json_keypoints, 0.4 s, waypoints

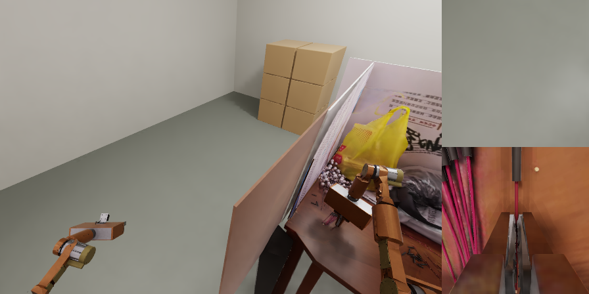R 628 -476 18, 1 0 -100, -84 -54 -1, 0. L 651 451 -25, 73 -1 -68, 0 -100 2, 84. Base. Camera 116 -1 753, 82 0 -58, 0 -100 0
{"right": {"points": [627.1, -475.9, 138.0, 636.7, -470.6, 18.1, 619.6, -481.6, 18.0]}, "left": {"points": [563.3, 452.5, 56.1, 651.6, 399.1, -24.2, 651.3, 502.7, -26.6]}, "base": [0.0, 0.0, 0.000]}

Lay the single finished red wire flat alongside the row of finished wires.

{"right": {"points": [664.1, -436.0, 165.8, 674.7, -430.8, 46.0, 658.0, -441.7, 45.7]}, "left": {"points": [563.4, 452.4, 56.2, 651.6, 399.1, -24.2, 651.2, 502.7, -26.6]}, "base": [0.0, 0.0, 0.001]}
